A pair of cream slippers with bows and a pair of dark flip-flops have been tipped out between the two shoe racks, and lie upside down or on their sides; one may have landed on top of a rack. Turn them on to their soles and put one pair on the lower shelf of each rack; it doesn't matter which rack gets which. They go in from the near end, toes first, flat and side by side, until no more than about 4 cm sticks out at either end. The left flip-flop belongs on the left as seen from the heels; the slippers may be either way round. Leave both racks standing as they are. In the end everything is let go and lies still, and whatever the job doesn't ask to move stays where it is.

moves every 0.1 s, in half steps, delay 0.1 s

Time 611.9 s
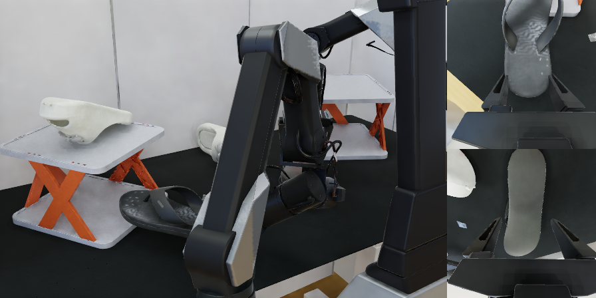C522 R547615531498600510600502496094 L497624452426559532540500592066

L484504493501504505490
L484506493500506504490
L485504494
L490500494
L494498499
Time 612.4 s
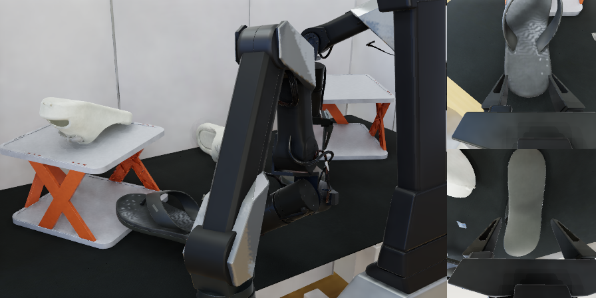C522 R547615531499600510600502496094 L494626451426558535543501590066

L496498500
L496496500
L495496497
L497498498
hold
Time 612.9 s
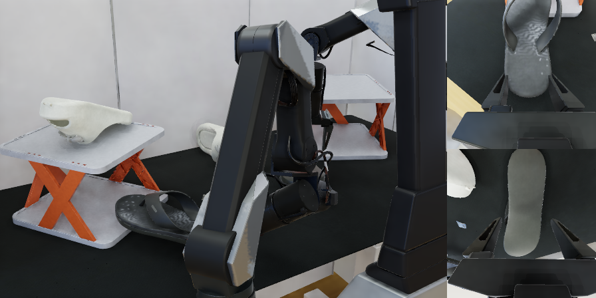C522 R547615531499600510600502496094 L493626451426558535543500590066

hold
hold
L480502509
L464504518
L443504525505496499490
L433504527505496499490
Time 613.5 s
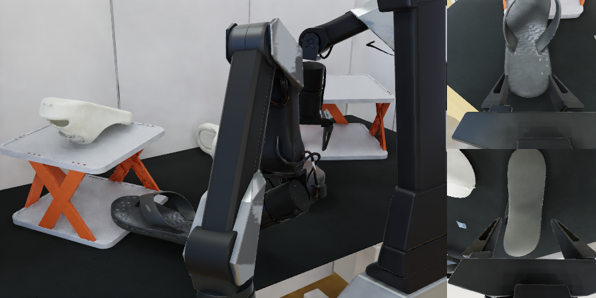C522 R547615531499600510600502496094 L489626454426558536545503589066

L438502521505494499490
L439504520504494498490
L435508527
L434508526505496499490
R499510502 L435512524
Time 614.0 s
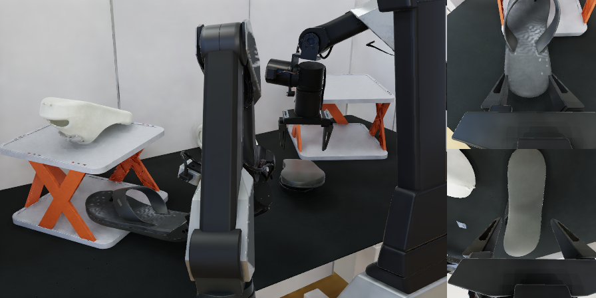C522 R547615531499600510600502496094 L474627461427557537545500589066

R499518502 L434514526502496501490
R501524503 L434512526
R501530503 L434512528
R501534503 L437512532503498502490
R502536501 L441508532506498501490
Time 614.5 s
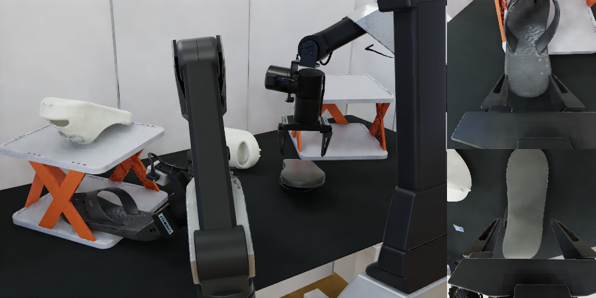C522 R547620532499599510600502496094 L459629467426556536544502590066

R500522500 L464508521
R499520502 L471508518
R499522502 L473508521
R501524503 L472508520
R502520501 L476508516
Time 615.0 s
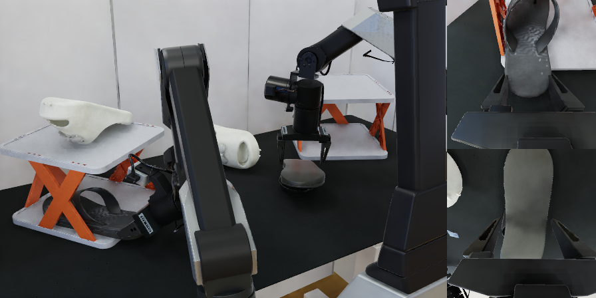C522 R547626533499599510600502496094 L450632471425556536544501590066

R499514502 L482506515
R498510499 L489504514
R498512499 L490506513
R500514500 L490508513
R500516500 L488510512
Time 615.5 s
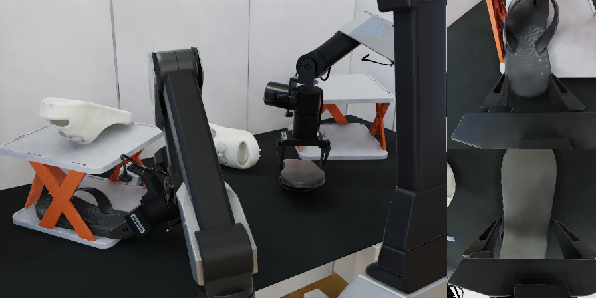C522 R546629533499599510600501496094 L446633472425555536543500590066

R499514502 L491510511
R500508500 L497508510
L500506507
L501504505
L501504505
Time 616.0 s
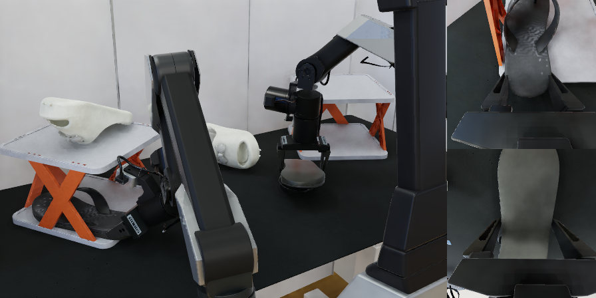C522 R547632533500599510600501496094 L444633473424555536543500590066

L501504505
L501502505
L501502505
L502502504
L502502504
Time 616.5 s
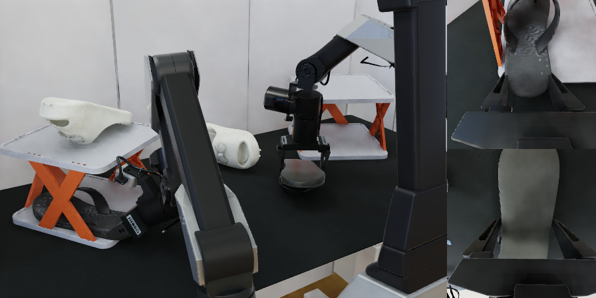C522 R547632533499599510600501496094 L444634474425555536543499590066

hold
hold
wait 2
R500500500500502500460 L500500500499500502529
R500500500500502500460 L500500500499500502529
R500500500500500500460 L499500497499498502524
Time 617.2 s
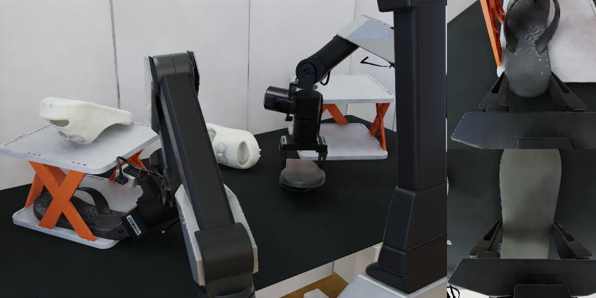C522 R547632533499599510600501496081 L444634474425555537544500590079

R500500500500500500460 L500498500500500500506
R500500500500500500460
R500500500500500500460
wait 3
L510490494
L521482489
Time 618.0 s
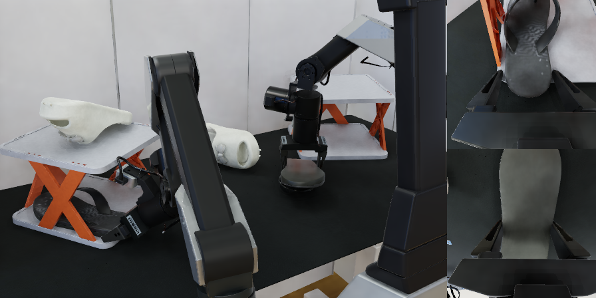C522 R547632533499599510600501496079 L444634474425555537544500590093

R500482500 L539464481
R500464500 L549454476
R496444500504496505490 L554446483501502494500
R490430501508492510490 L555442491502502489500
R490434497514484511490 L548438505504502481500
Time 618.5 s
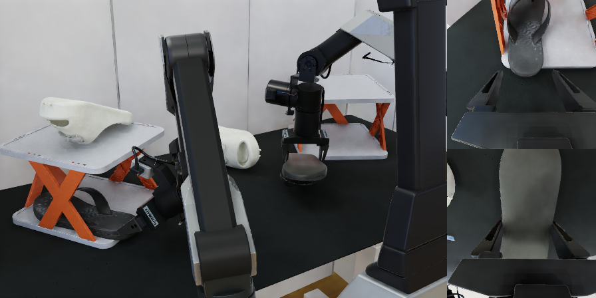C522 R547626533499599510600501497079 L454627469427558535543500590093

R491446495520476514490 L544438519506502474500
R493460491521472515490 L539438528507502469500
R494466490523472516490 L537442531506502466500
R494466490523470516490 L536444533504500465500
R496466488522470518490 L535446530504500465500
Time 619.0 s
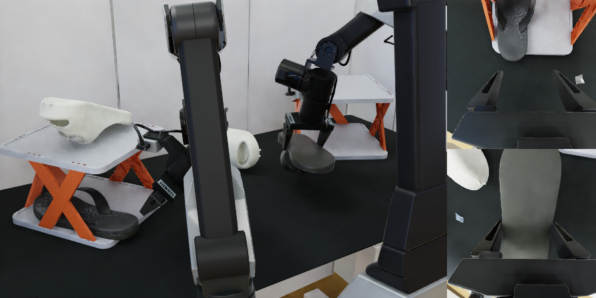C522 R546616532484596525597511520079 L465617473445576535542489590093

R494466490522470518490 L537448531504502465500
R494468490525470517490 L536452529503502464500
R494468490525472517490 L535452528502500466500
R494468490522470518490 L535454528502500466500
R496466491522470518490 L534456529502500466500
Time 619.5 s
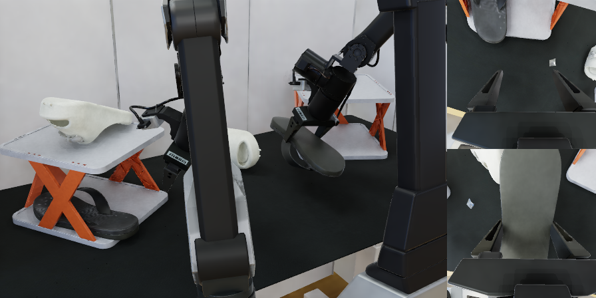C522 R544609531463586536586517548079 L476606479472589536538475589093

R495466492524472519490 L533456527502500466500
R495468492524472519490 L533458527500500465500
R494468490522470518490 L533460527500500465500
R496468491522472518490 L531462526500500465500
R495466492524472519490 L531464526498500464500
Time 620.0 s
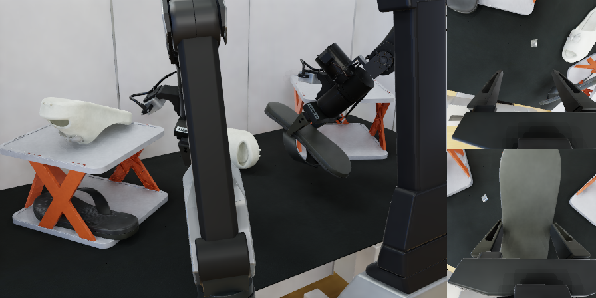C522 R543603528442572538567516572079 L486596486502593538529463589093

R496466495524472519490 L531464526498500464500
R496468495522472518490 L533464527499500467500
R498468496522474518490 L533466527499500467500
R498466496524474519490 L533466527498500464500
R498466496525472517490 L531466526498500464500
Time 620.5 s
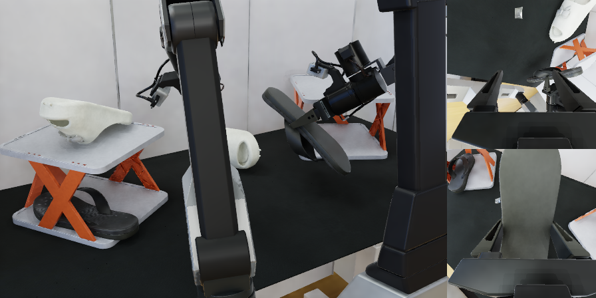C522 R541596526423555532543508590079 L496585492532587537517456588093

R498468496523472516490 L533466527497500466500
R497466498522474518490 L533466527497500466500
R497466498524474519490 L533468527498502464500
R498466496524472519490 L533468527498502464500
R496470495523472516490 L533470527497500466500
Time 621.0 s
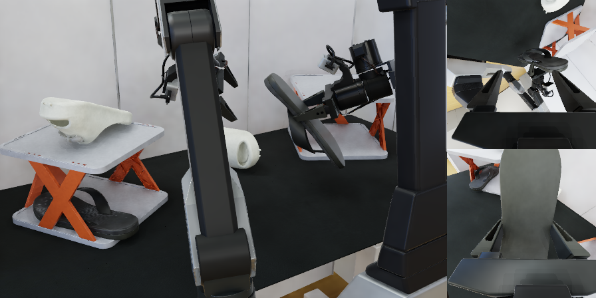C522 R540589524409538519518494598079 L506575498559572536503453588093

R497472498523474516490 L533468527497500466500
R495470497522472518490 L536466526498502464500
R497472498523474516490 L534468525499502467500
R496474500521478515490 L531474523499502471500
R496476502516484512490 L524482519499502478500
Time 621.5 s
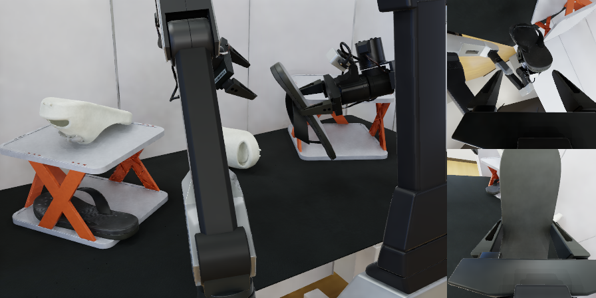C522 R539583521403523500494476597079 L514566504578551535489456589093

R496480502513486510490 L519484516500500484500
R495480501513488510490 L518486513500500484500
R495484501511490509490 L517486510502502485500
R497486501509490508490 L513492505500502488500
R497488501508492507490 L510494506500500493500
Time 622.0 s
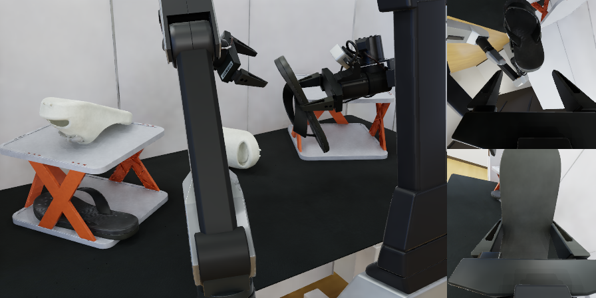C522 R539579521402517490485467593079 L519561507585539535483457589093

R496488502509494505490 L510496506498500492500
R496486502509494505490 L511492504499502490500
R497484501508492507490 L511492504499502490500
R497488501506494506490 L509496505500500493500
R498492503505498503490 L505502503
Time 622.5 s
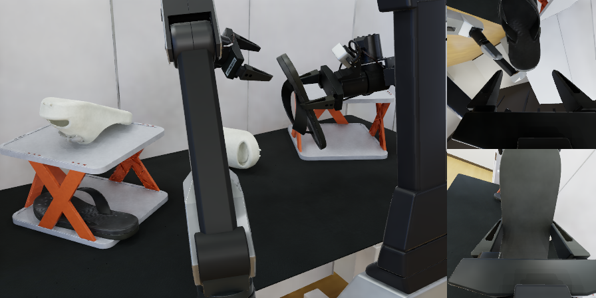C522 R539578520402514484480462590079 L521558509588532535480459589093

R498492503
R499494502
R497494501
R497494501
R497494501
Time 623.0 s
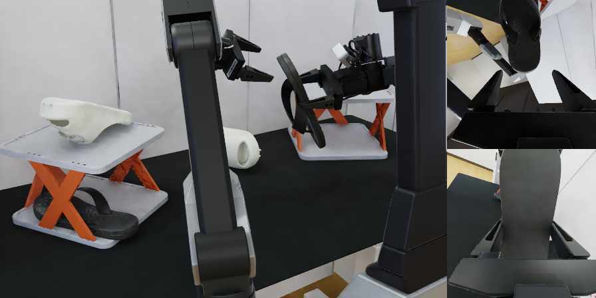C522 R539578520402514484480461590079 L521559509588532534480460589094

hold
hold
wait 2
L512502503498498499500
L524504503496496500500
L539510505496496500500
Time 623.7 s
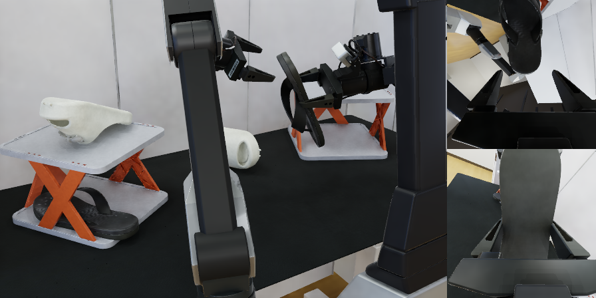C522 R538577521402513484480460589079 L523560510588531535478461590094

L543510509
L534508506
L525508505
L520510510
L522510511500498500500
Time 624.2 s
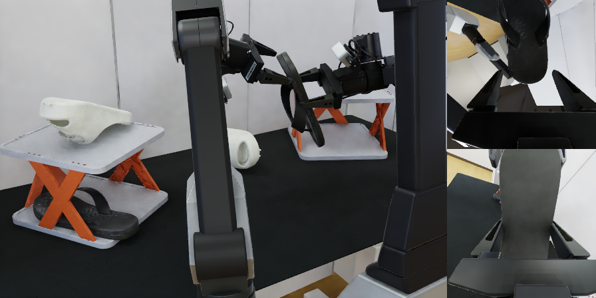C522 R538577521402513484480460589079 L531561511588531536477462590094

L518508509
L513510505
L510508506
L512508507
L513510505
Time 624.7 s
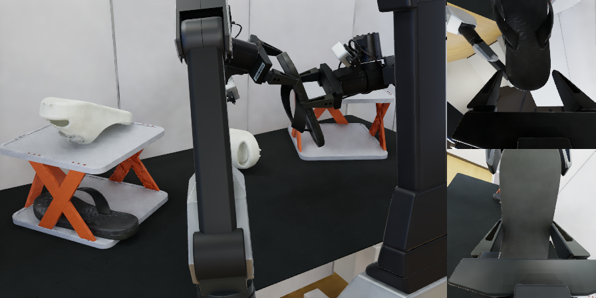C522 R538577521402513484480460589079 L534562513588531536476462589094

L513510505
L507508504
L501506503
L498504503
L498504503
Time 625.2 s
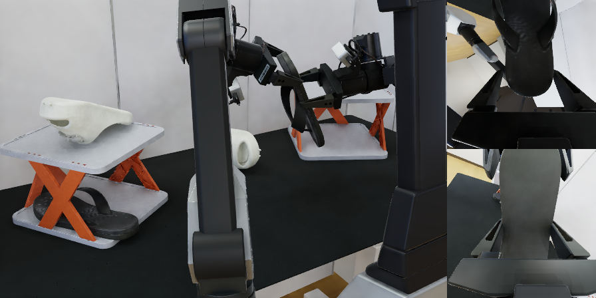C522 R538577521402513484480460589079 L537563513588531536477462590094

L498504503
L499504502
hold
hold
hold
L497500501499500502460
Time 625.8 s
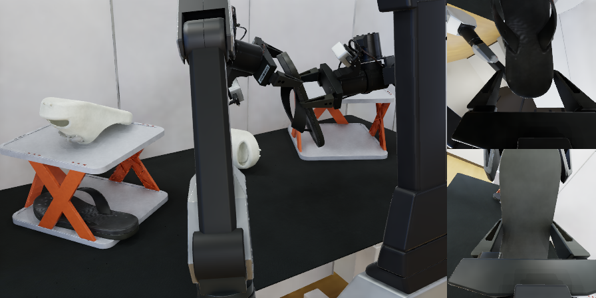C522 R538577521402513484480460589079 L536563514588531536476462590094

L499500502500500500460
L500500500500500500460
L501500498500500500460
L500500500500500500460
L500500500500500500460
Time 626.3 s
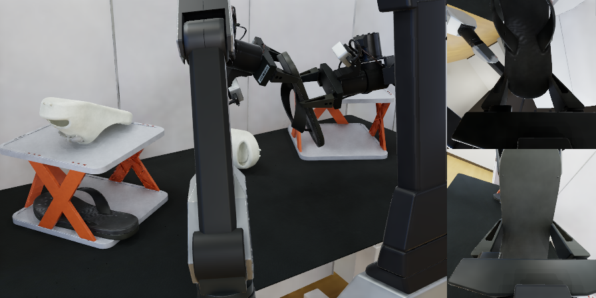C522 R538577520402513484480460589079 L536563514588532536476462590066

hold
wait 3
R500500500500500500517
R500500500500500500517
R500502500500500500514
R501506498
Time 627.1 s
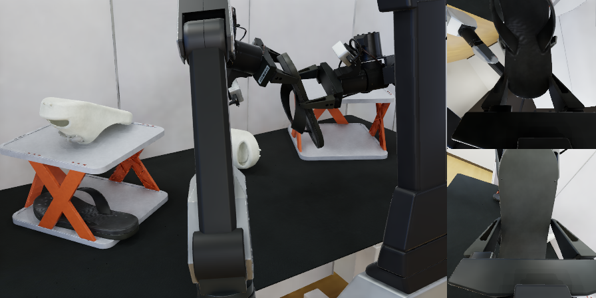C522 R538576521402513484480459589093 L536564514588532536476463590066

R501506498
R501504498
R501504498
R517502503
R532498505
R554492511 L492500493500500507490
R567490512 L487504487501500514490
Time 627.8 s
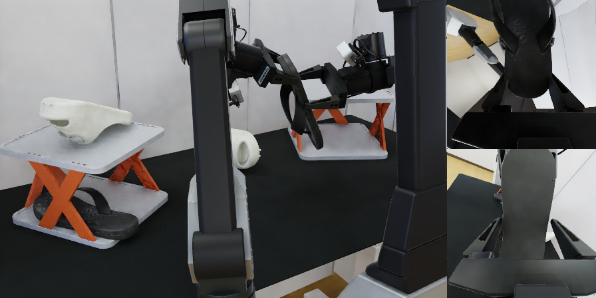C522 R542576521402513483479460589094 L536565514587533536477463590066

R574490516 L478508478500500523490
R576492517 L471508474503502530490
R562492516 L466508468503500534490
R548494513 L464510467505500535490
R526496506 L463510464504500537490
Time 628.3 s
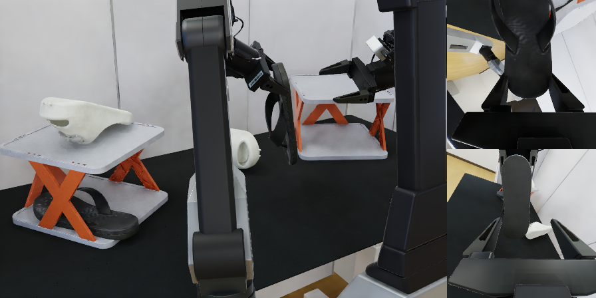C522 R558574524402513483479460589094 L530569507577553535488458590066

R510498503 L463510464504500537490
L464510462504502537490
L464510462504502537490
L467514462502502536490
L470514461502502536490
